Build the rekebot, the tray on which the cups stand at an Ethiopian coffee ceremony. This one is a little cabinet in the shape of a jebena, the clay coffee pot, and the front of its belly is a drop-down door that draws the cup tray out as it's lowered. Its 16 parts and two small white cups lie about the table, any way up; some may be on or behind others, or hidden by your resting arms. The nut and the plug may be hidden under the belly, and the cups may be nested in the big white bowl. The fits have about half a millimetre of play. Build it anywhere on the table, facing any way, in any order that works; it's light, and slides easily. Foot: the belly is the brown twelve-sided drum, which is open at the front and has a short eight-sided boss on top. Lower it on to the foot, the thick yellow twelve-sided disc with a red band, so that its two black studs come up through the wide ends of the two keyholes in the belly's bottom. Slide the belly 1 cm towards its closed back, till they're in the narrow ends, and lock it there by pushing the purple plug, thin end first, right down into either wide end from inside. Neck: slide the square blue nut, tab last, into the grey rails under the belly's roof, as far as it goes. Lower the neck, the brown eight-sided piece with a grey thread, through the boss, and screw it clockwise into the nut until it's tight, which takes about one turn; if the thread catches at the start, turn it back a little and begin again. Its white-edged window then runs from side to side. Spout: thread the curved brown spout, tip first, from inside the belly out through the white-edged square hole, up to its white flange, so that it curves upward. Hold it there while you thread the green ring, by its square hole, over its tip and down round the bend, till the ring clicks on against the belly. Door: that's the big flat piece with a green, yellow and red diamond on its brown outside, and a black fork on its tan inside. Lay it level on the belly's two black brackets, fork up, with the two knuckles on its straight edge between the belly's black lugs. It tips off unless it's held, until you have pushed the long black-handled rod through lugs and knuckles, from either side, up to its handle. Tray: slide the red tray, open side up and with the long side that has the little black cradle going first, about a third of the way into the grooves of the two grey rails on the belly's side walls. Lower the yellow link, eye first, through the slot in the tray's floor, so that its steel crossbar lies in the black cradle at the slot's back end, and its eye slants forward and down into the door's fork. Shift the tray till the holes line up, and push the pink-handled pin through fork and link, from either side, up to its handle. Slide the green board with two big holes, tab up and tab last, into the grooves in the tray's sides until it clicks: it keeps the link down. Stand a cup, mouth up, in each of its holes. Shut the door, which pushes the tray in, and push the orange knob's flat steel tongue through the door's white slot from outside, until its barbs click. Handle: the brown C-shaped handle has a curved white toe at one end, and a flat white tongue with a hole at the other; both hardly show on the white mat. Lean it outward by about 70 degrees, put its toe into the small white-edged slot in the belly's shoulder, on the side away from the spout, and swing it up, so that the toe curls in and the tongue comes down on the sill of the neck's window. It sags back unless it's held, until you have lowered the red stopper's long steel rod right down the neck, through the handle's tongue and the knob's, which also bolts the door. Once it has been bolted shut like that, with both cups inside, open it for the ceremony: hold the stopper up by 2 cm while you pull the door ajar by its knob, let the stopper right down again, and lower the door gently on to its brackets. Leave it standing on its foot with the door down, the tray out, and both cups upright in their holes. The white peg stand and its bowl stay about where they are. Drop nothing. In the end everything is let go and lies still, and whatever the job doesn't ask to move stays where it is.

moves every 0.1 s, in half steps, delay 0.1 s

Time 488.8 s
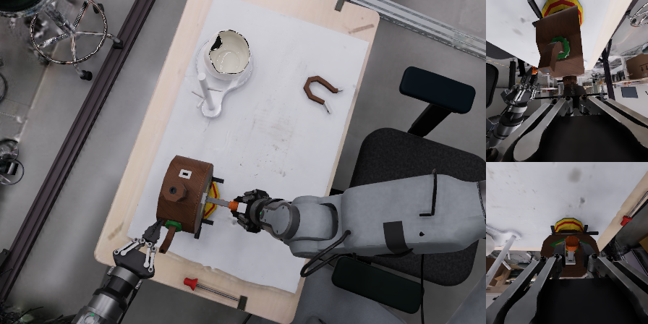C582 R494720254454588512476500403026e599599255 L455702246539548579410499544000e424621108

L477500516
L476500519503502501500
L473500521
L470502520503502501500
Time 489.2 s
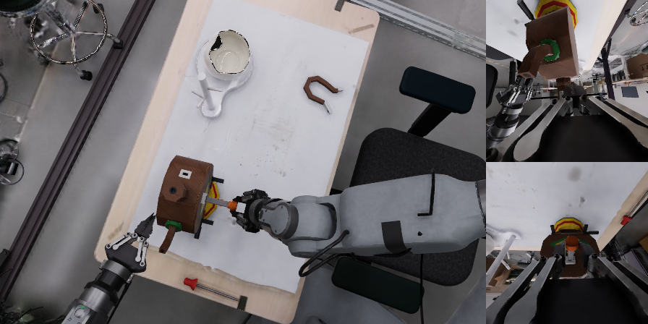C582 R493720254454588512476500403026e599599255 L451703249539548579411499545000e424622111

L477500516
L480506517
L484510519502502499500
L485514521
